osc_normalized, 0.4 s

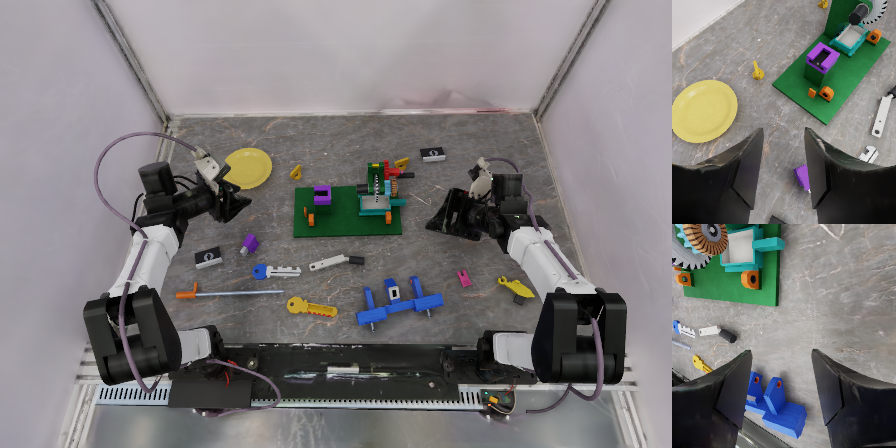R 301 -213 110, 55 49 -68, 8 -84 -54, 60. L 346 251 181, 64 -70 -33, -74 -67 -2, 39. Camera -160 0 962, 48 4 -88, 2 -100 -3

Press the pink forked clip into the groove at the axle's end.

[-0.297, -0.193, -0.074, -0.408, 0.004, 0.130, -0.38, 0.001, -0.001, -0.001, 0.000, 0.000, 0.000, 0.07]
